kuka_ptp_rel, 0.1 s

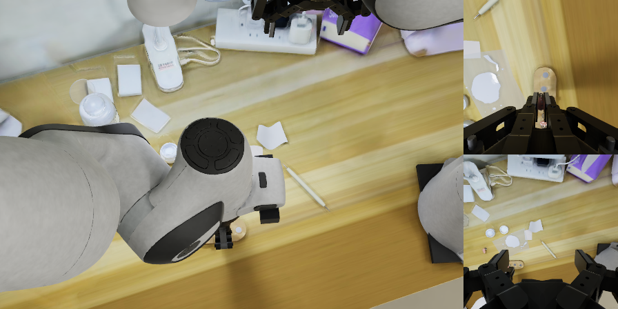R joints -11 -43 -19 -152 -13 111 24, 268 -187 313, 0 2 -100, -36 -93 -2, 85. L joints 2 5 -5 -155 1 160 -8, 137 -7 67, 1 -2 -100, -95 32 -1, 7. Camera -92 78 999, 32 -14 -94, -40 -92 0

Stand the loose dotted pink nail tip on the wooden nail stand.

L: PTP_REL {A1 0.06, A2 0.01, A3 -0.02, A4 0.02, A5 -0.01, A6 -0.04, A7 0.03}
L: GRIP(0.0)
